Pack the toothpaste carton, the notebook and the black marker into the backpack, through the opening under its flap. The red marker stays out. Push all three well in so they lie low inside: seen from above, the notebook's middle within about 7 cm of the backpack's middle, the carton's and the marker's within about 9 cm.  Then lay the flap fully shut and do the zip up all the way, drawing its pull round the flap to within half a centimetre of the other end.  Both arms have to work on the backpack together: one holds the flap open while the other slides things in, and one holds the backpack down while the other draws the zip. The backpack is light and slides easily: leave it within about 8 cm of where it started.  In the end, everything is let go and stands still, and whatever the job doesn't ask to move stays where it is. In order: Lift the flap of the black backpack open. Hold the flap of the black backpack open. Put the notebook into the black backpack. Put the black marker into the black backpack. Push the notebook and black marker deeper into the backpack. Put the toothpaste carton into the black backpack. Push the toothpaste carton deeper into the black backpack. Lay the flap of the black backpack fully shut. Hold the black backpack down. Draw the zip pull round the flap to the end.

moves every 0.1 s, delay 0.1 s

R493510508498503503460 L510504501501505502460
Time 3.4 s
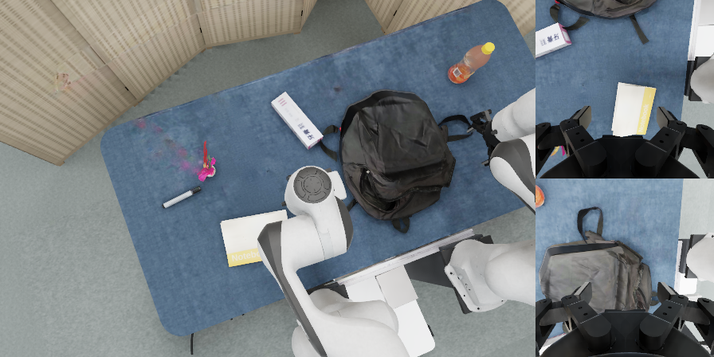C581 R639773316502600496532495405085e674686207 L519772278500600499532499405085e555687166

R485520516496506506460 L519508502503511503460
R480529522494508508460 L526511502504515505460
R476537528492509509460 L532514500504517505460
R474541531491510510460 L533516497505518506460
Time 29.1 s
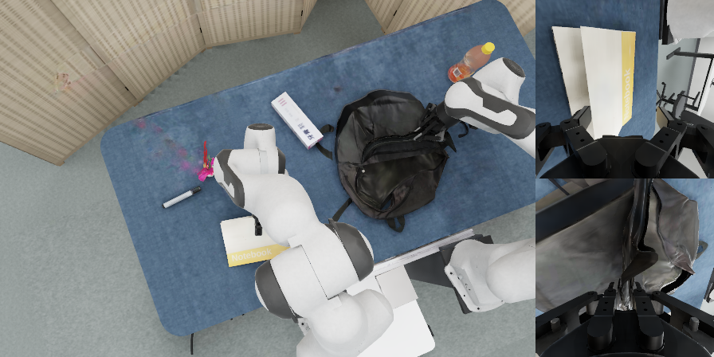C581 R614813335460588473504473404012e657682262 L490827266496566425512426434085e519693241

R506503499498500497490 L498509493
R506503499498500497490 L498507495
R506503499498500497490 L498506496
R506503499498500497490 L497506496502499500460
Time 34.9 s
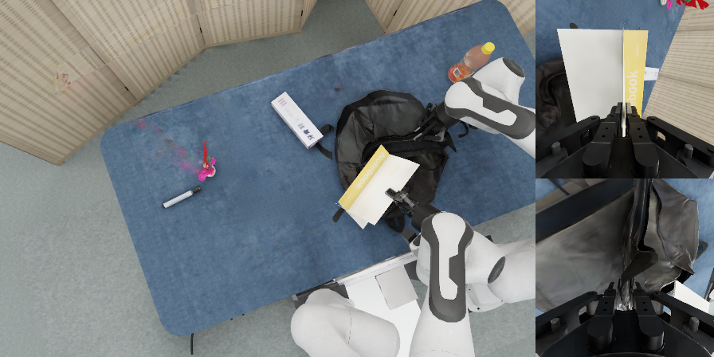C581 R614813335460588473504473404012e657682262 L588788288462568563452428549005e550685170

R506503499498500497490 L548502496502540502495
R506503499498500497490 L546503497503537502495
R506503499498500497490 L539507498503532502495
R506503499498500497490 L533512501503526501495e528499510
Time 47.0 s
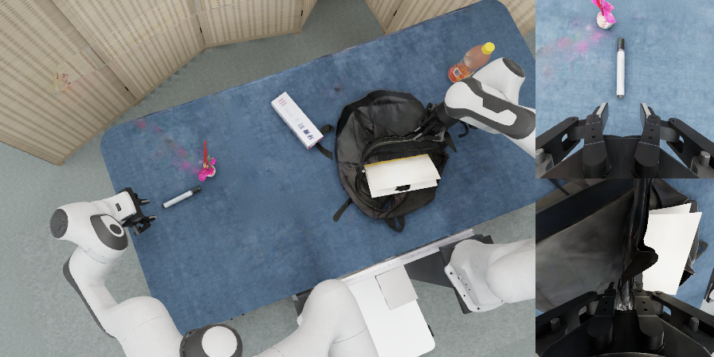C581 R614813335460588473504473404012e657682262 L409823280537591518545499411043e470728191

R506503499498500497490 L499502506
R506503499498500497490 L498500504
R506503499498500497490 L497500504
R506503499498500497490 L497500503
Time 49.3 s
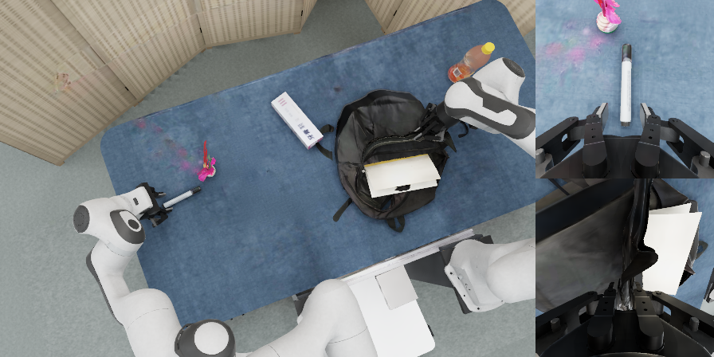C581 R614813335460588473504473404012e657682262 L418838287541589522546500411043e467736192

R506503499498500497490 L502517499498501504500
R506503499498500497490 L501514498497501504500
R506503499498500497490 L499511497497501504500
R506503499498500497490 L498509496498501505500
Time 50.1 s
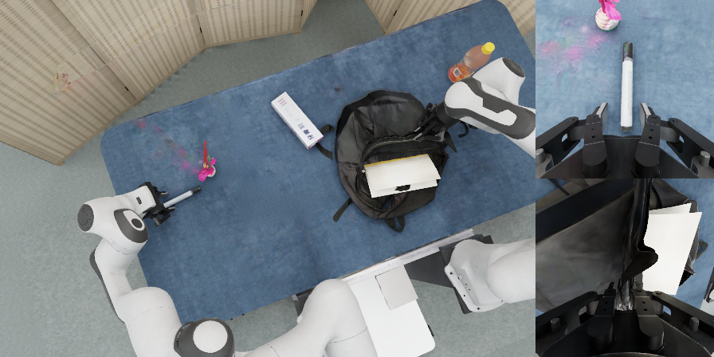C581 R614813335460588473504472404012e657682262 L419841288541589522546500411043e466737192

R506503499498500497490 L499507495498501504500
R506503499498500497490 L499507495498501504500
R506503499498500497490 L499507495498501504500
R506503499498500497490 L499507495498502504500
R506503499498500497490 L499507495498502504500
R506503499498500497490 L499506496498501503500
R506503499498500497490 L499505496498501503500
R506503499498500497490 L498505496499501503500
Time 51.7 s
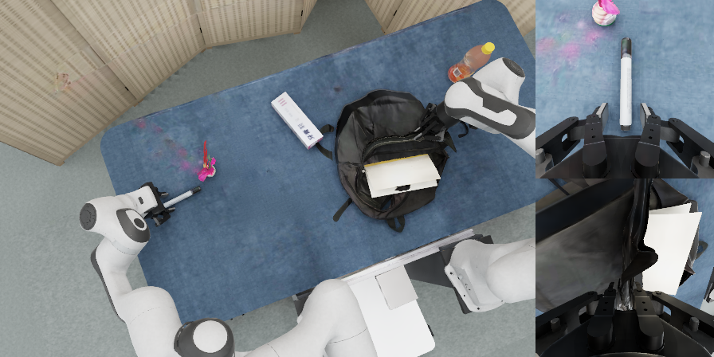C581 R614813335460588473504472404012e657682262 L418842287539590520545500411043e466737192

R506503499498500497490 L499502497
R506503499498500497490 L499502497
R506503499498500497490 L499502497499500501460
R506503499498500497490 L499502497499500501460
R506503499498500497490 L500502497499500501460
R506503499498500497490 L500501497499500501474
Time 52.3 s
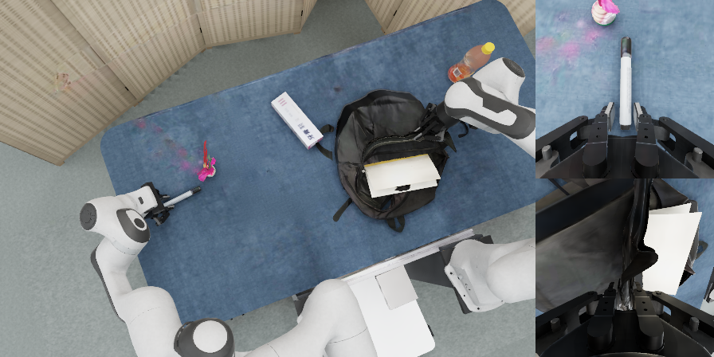C581 R614813335460588473504472404012e657682262 L418842287539590520545500411015e466737192

R506503499498500497490 L500501498499500501485
R506503499498500497490 L500501498499500501485
R506503499498500497490 L500501498499500501485
R506503499498500497490 L500501498
R506503499498500497490 L500501498
R506503499498500497490 L500501498
R506503499498500497490 L500501498
R506503499498500497490 L500501498
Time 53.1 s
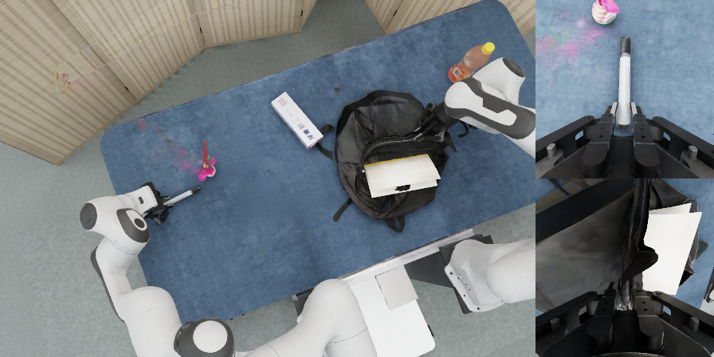C581 R614813335460588473504472404012e657682262 L418842287538590520545500411015e466737192

R506503499498500497490 L500501498
R506503499498500497490 L501491495
R506503499498500497490 L501480493
R506503499498500497490 L510465483499501501490
R506503499498500497490 L520451474498502501490
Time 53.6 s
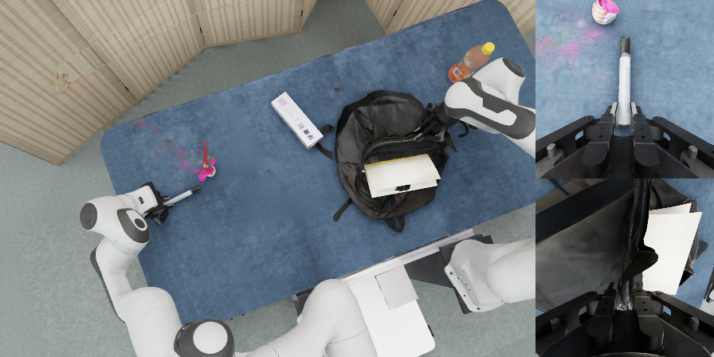C581 R614813335460588473504472404012e657682262 L418840287538590520546501411015e468735189

R506503499498500497490 L537441462497503502490
R506503499498500497490 L551437454495504503490
R506503499498500497490 L566441454494505503490
R506503499498500497490 L576447458493505502490
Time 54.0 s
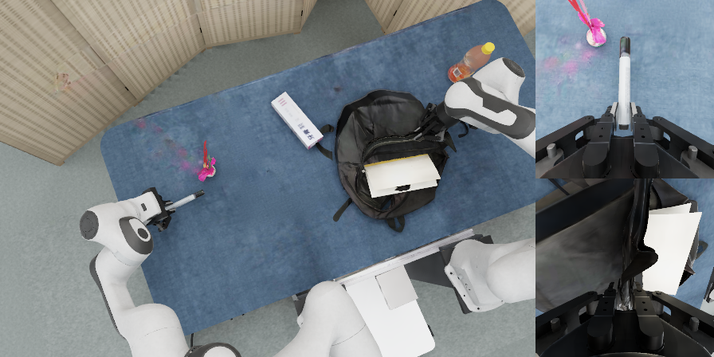C581 R614813335460588473504472404012e657682262 L427824279536591520543503410015e475724179

R506503499498500497490 L585457468493505502490
R506503499498500497490 L589464478495504501490
R506503499498500497490 L593472487496503501490
R506503499498500497490 L594478492496502500490
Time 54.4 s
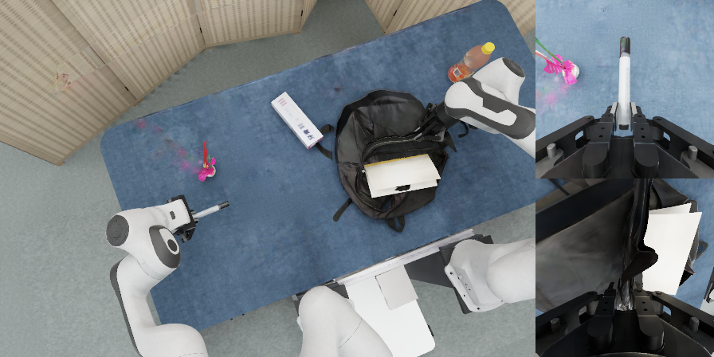C581 R614813335460588473504472404012e657682262 L450811273533593515538501407015e488710169

R506503499498500497490 L594485497497502500490
R506503499498500497490 L593489500497502500490
R506503499498500497490 L592493504
R506503499498500497490 L591496506498501499490
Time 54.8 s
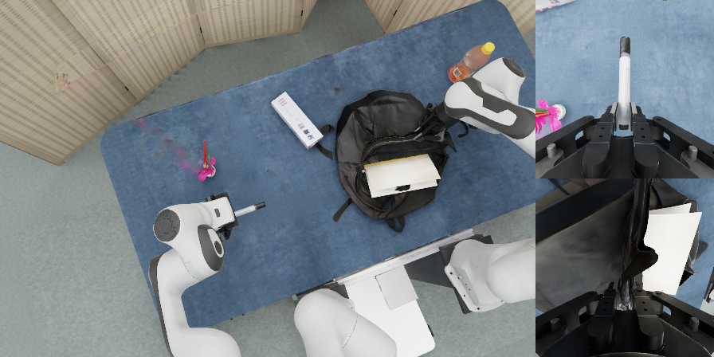C581 R614813335460588473504472404012e657682262 L478806274531594512534501406015e500702164

R506503499498500497490 L590498508499501498490
R506503499498500497490 L589500510499502498490
R506503499498500497490 L589501511499502497490
R506503499498500497490 L589501512500502497490
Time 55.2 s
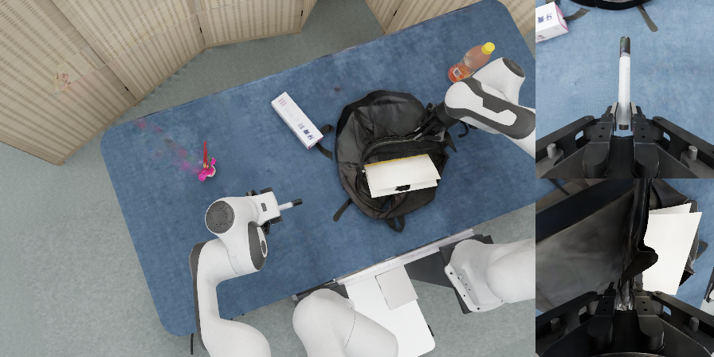C581 R614813335460588473504472404012e657682262 L504806277529595511531501405015e505699163

R506503499498500497490 L590502513500502496490
R506503499498500497490 L591502514500502495490
R506503499498500497490 L591503514499502495490
R506503499498500497490 L591504513499502495490
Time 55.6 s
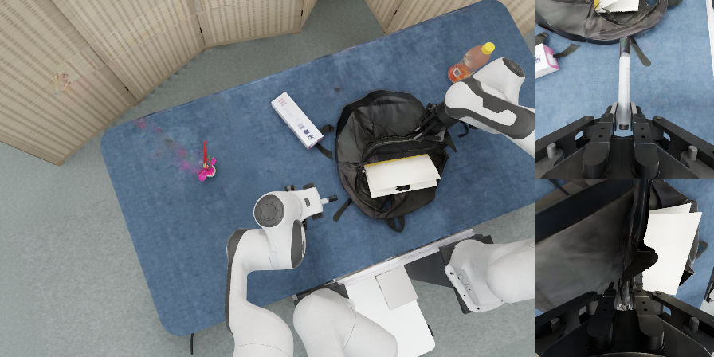C581 R614813335460588473504472404012e657682262 L531807281530595512528503404015e505697168

R506503499498500497490 L589507512498502495490
R506503499498500497490 L587510512498502496490
R506503499498500497490 L584513511497502497490
R506503499498500497490 L583516511496502499490
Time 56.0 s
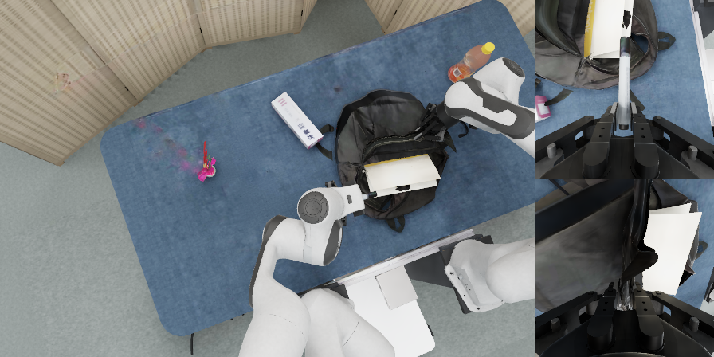C581 R614813335460588473504472404012e657682262 L560807284536592513525504403015e502693180

R506503499498500497490 L578518511496502500490e535468586
R506503499498500497490 L574520511496502501490
R506503499498500497490 L561523512497502502490
R506503499498500497490 L551524515497501503490
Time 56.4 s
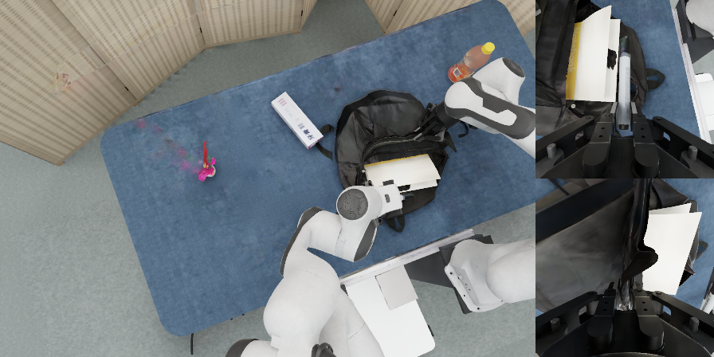C581 R614813335460588473504472404012e657682262 L585811283541591510520501402015e507688201

R506503499498500497490 L536527517498500503490
R506503499498500497490 L526528518499499503490
R506503499498500497490 L514529517499499503490
R506503499498500497490 L506530516500499503490
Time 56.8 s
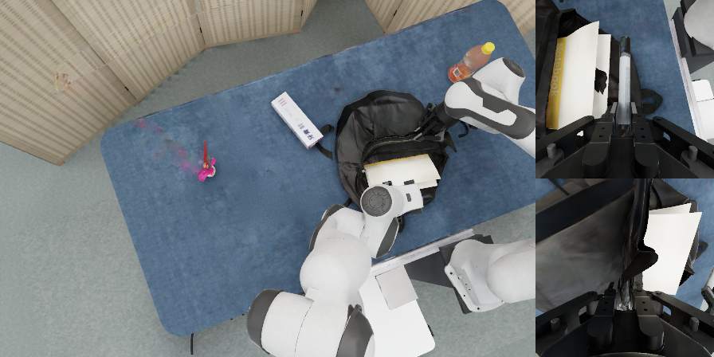C581 R614813335460588473504472404012e657682262 L597818283541591508520499402015e517685219

R506503499498500497490 L501529516500499503490
R506503499498500497490 L500528516501498503490
R506503499498500497490 L499521519500493504490
R506503499498500497490 L499514521500488505490
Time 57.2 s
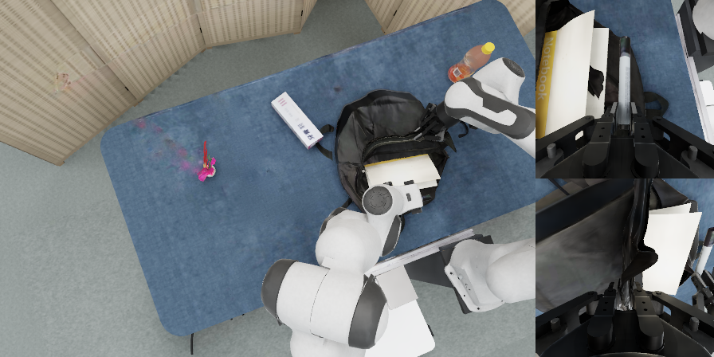C581 R614813335460588473504472404012e657682262 L599827284541591507522498402015e523687230

R506503499498500497490 L497507525500483506490
R506503499498500497490 L495503527500479506490
R506503499498500497490 L493502528500477507490
R506503499498500497490 L493501527500476507490
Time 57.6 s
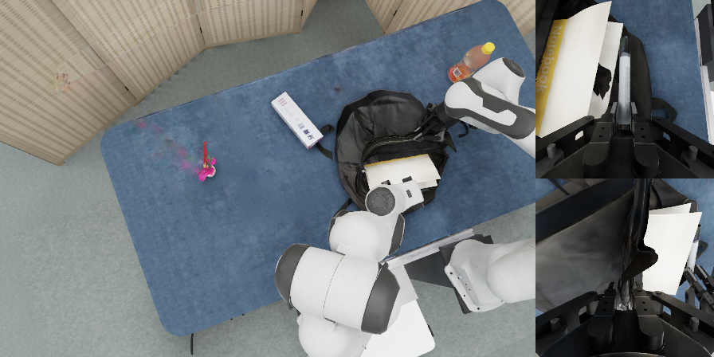C581 R614813335460588473504472404012e657682262 L600830288538592512538497407015e530687235

R506503499498500497490 L493500527501476507490
R506503499498500497490 L495498527501475507490
R506503499498500497490 L495496522501482506490
R506503499498500497490 L496493518502488505490
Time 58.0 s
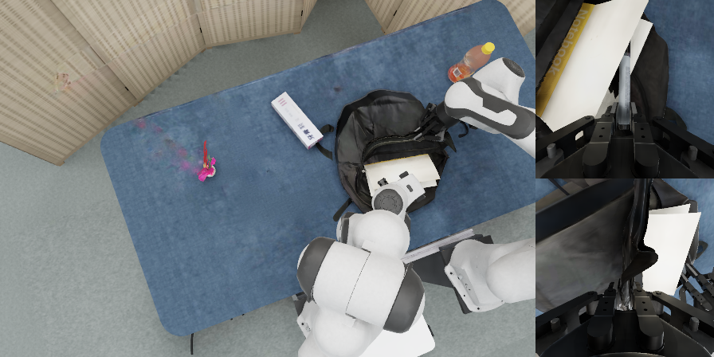C581 R614813335460588473504472404012e657682262 L599832292531593518557497418015e539686236

R506503499498500497490 L495491515502493503490
R506503499498500497490 L494492514501495502490
R506503499498500497490 L494493512501496502490
R506503499498500497490 L495494511501497502490
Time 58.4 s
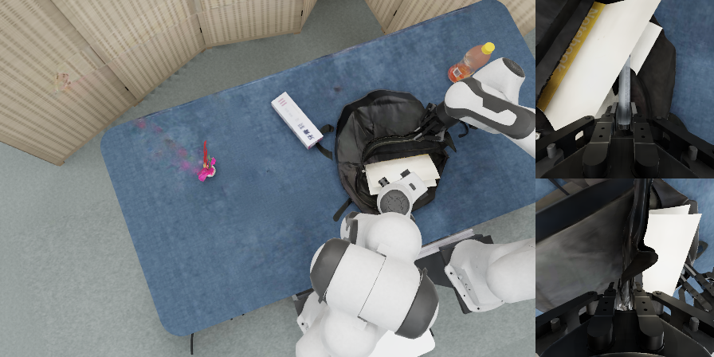C581 R614813335460588473504472404012e657682262 L600831293529594520559499419015e543686235

R506503499498500497490 L495494511501497502490
R506503499498500497490 L495494511501497502490
R506503499498500497490 L496494511501497502490
R506503499498500497490 L496494511501497502490
R506503499498500497490 L497494509
R506503499498500497490 L498495507
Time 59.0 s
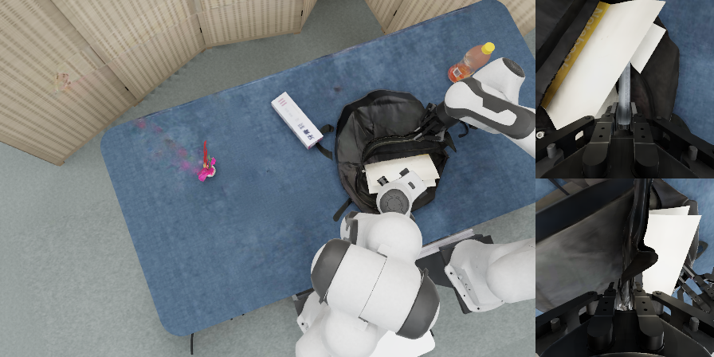C581 R614813335460588473504472404012e657682262 L599831294528594521560499420015e544685234

R506503499498500497490 L498496506
R506503499498500497490 L498496506
R506503499498500497490 L498496506
R506503499498500497490 L498496506
R506503499498500497490 L498496506
R506503499498500497490 L498496506
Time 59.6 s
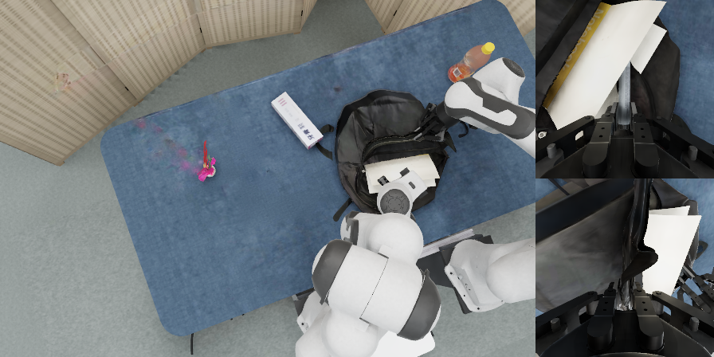C581 R614813335460588473504472404012e657682262 L599831294528594521561500421015e544685234

R506503499498500497490 L498496505
R506503499498500497490 L499497503
R506503499498500497490 L499498503
R506503499498500497490 L499499503
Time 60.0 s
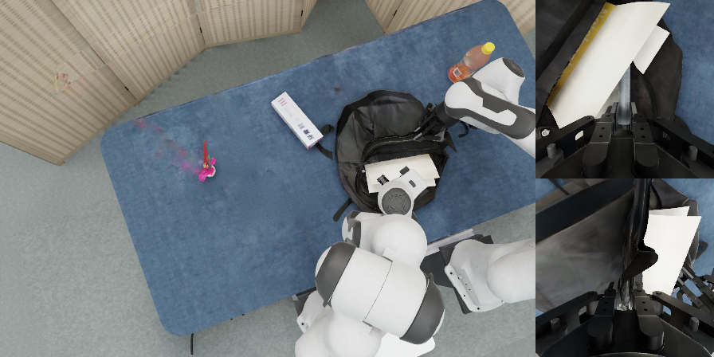C581 R614813335460588473504472404012e657682262 L598830295527594521562500421015e545685233

R506503499498500497490 L500499503
R506503499498500497490 L500499503
R506503499498500497490 L501499502
R506503499498500497490 L501499502
R506503499498500497490 L501499502500501500516
R506503499498500497490 L501499502500501500516
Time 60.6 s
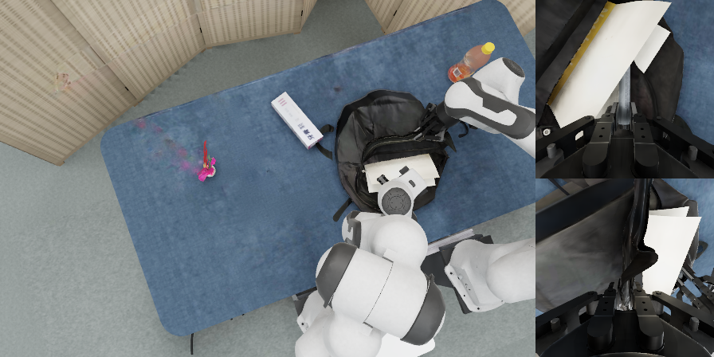C581 R614813335460588473504472404012e657682262 L598830295527594521562500422015e546685232

R506503499498500497490 L501499502500501500516
R507503498498500497490 L500499503501501500508
R507503498498500497490 L499498505
R507503497498500497490 L499498505
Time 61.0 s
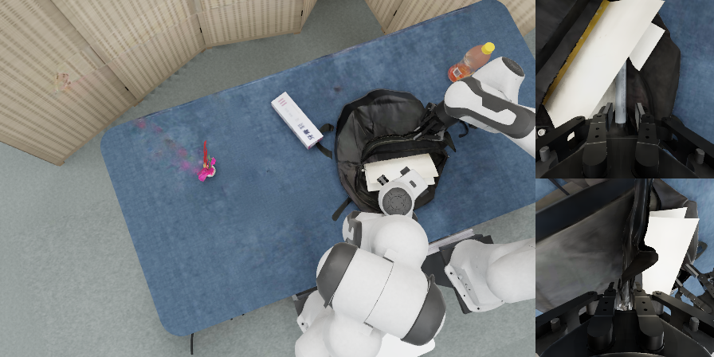C581 R614813336460588473504472404012e656682262 L599830294527594520562499421031e546685232

R507502497498500497490 L499498505
R507502497498500497490 L499498505
R507502497499500497490 L499498505
R507502497 L499498505
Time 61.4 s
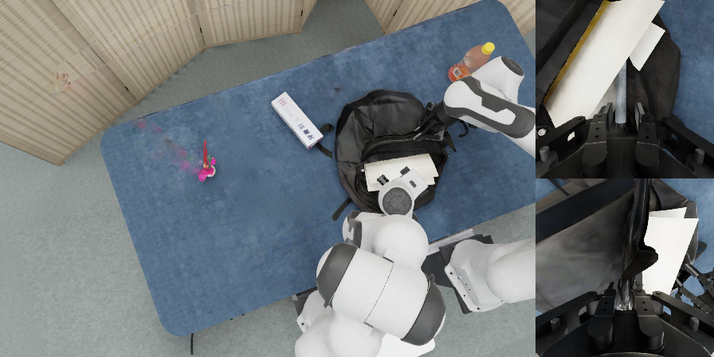C581 R614813336460588473503472404012e656682263 L599830294527594520561500421031e546685232

R507502497 L499498505
R507502497 L499498505
R507502497 L499498505
R507502497 L500490503
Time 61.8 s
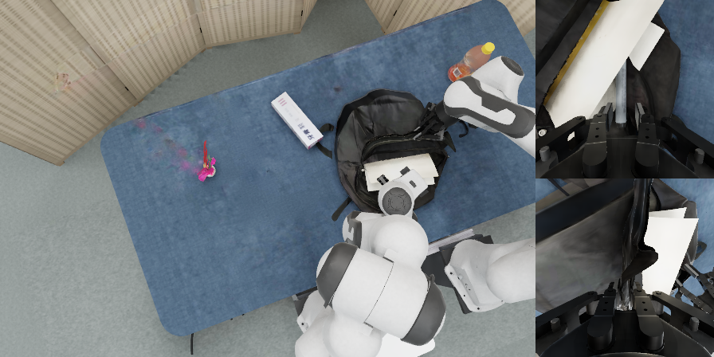C581 R614813336460588473503472404012e656682263 L599830294527594520561500421031e545684232

R507502497 L500483501
R507502497 L502480498501502502500
R507502497 L501482493500505505500
R506502497 L504492487499510511469
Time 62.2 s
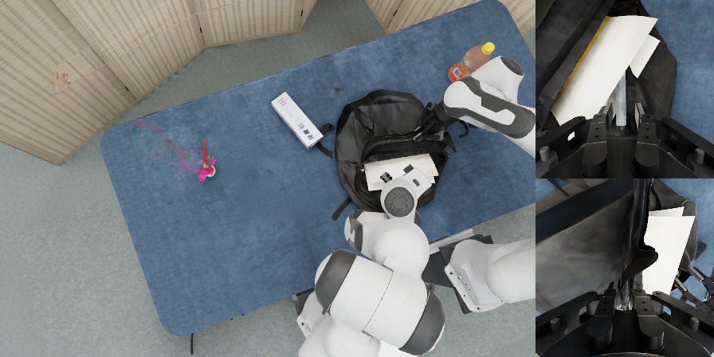C581 R614813336461588473503471404012e656682263 L601824296528593522560501420031e547683227

R506502497 L508499484498514515469
R506502497 L512504484499517518471
R506502497 L514505485500519520485
R506502497 L514504487501520521500
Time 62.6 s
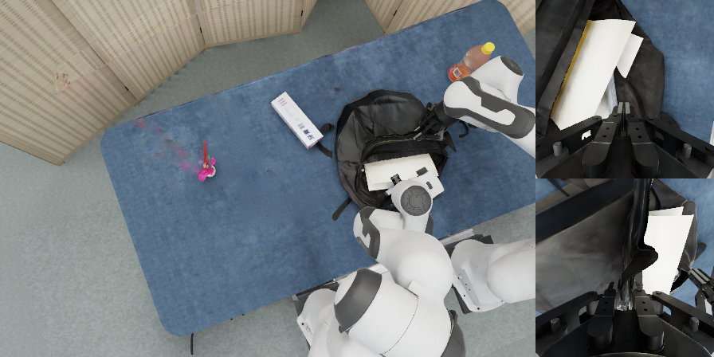C581 R614813336461588473503471404012e656682263 L605823292519596518546507412001e556681218

R506502497 L515504488501520522500
R506502497 L512506490502519521500
R506502497 L509508491502518520499
R506502497 L503515494501513516499
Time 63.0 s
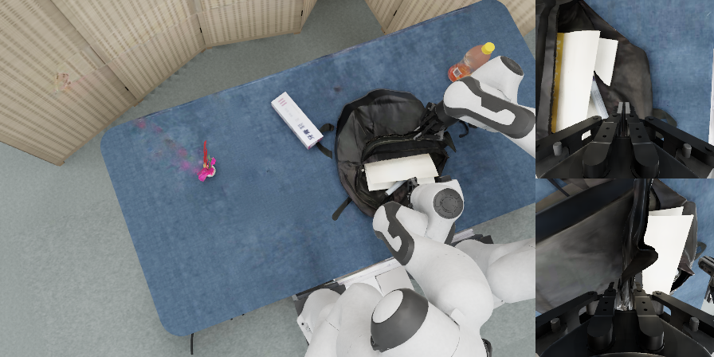C581 R614813336461588473503471404012e656682263 L612823289506598517526515405001e569683209

R506502497 L497521497500509512499
R506502497 L492525502500505508499
R506502497 L490526505499502505499
R506502497 L491520512
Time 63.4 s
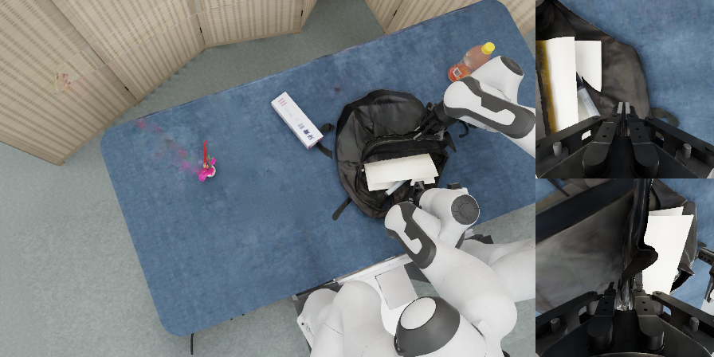C581 R614813336461588473503471404012e656682263 L612829288498598518517518403001e578686207

R506502497 L494515517
R506502497 L495509522
R506502497 L497505525
R506502497 L497504527
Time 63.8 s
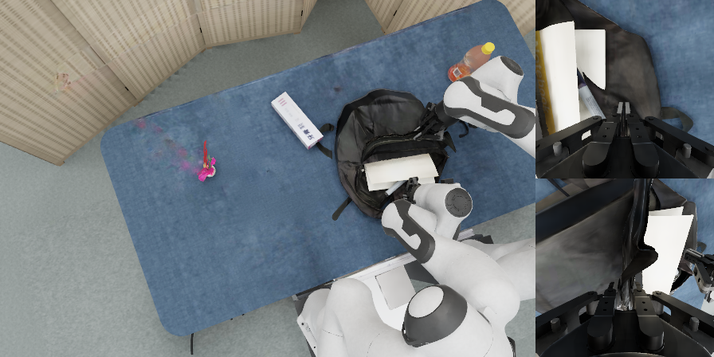C581 R614813336461588473503471404012e656682263 L609833293497599517517517403001e582688212

R506502497 L497504527
R506502497 L497504526
R506502497 L497505526502500500499
R506502497 L497505525504500501499
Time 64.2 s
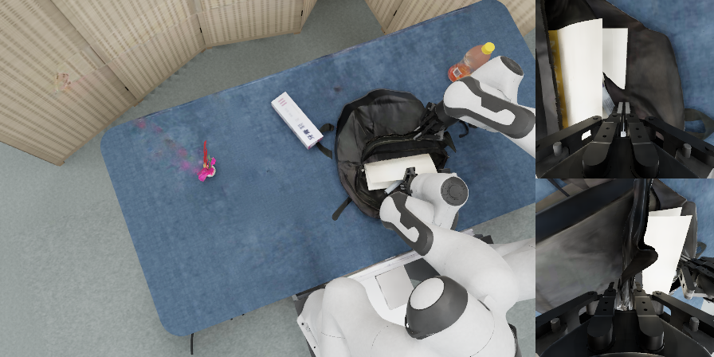C581 R614813336461588473503471404012e656682263 L608833301497598518516518403001e584690216

R506502497 L496505525506500501499
R506502497 L496504526508499502499
R506502497 L495504527509499502499
R506502497 L495504527509499502499
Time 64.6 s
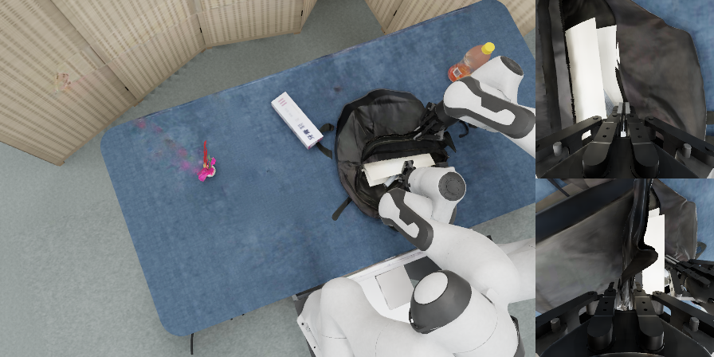C581 R614813336461588473503471404012e656682263 L606834307496597524516524404001e587692218

R506502497 L497504524508499501499
R506502497 L498504521507500501499
R506502497 L499503515505500500499
R506502497 L499501515505500500499
